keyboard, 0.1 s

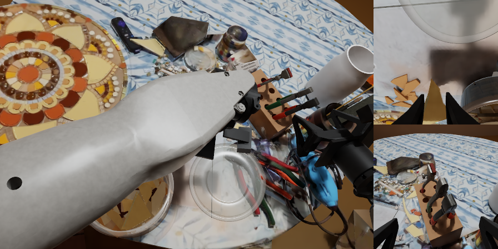R 356 447 248, -23 38 90, 97 4 23, 89. L 106 533 208, -10 99 4, -13 2 -99, 24. Camera 629, 18 89 42, 98 -20 0

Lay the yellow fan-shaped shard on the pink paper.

R> x1 L> a1 f14 w3 q1 x13
